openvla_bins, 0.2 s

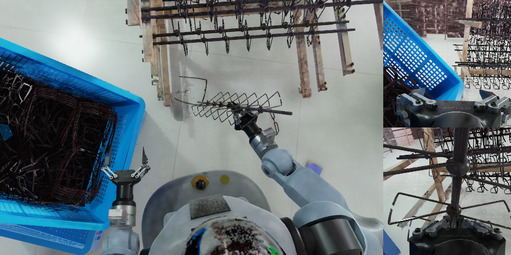R 152 -92 1149, -43 -71 56, 90 -37 22, 9. L -207 63 969, -4 -91 41, 100 -4 0, 104. Camera 1525, 0 -16 -99

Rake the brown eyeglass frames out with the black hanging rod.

148 140 125 124 125 115 0 128 128 128 128 128 128 255
